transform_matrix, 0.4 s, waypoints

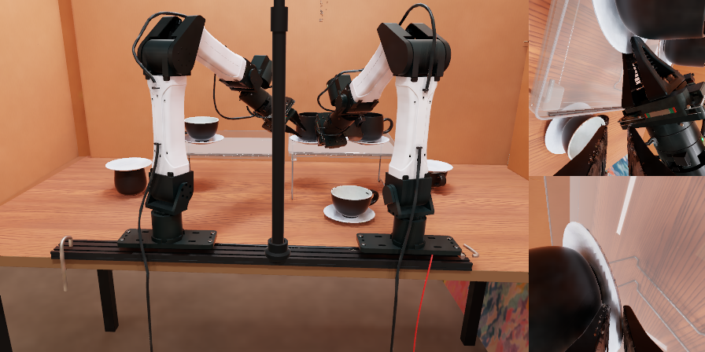R 423 -101 157, 75 28 -60, -55 -23 -80, 8. L 341 -34 206, 32 -73 -60, 26 -55 80, 18. Camera -806 8 443, 95 5 -31, 5 -100 0
right matrix: 0.365 -0.550 0.751 0.423 -0.931 -0.231 0.284 -0.101 0.018 -0.803 -0.596 0.157; gripper: 0.008
left matrix: 0.913 0.257 0.316 0.341 0.407 -0.546 -0.732 -0.034 -0.016 0.797 -0.603 0.206; gripper: 0.018

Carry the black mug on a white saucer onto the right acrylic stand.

right matrix: 0.356 -0.555 0.752 0.415 -0.934 -0.212 0.286 -0.105 0.000 -0.804 -0.594 0.161; gripper: 0.023
left matrix: 0.898 0.263 0.352 0.326 0.440 -0.550 -0.710 -0.035 0.007 0.793 -0.609 0.199
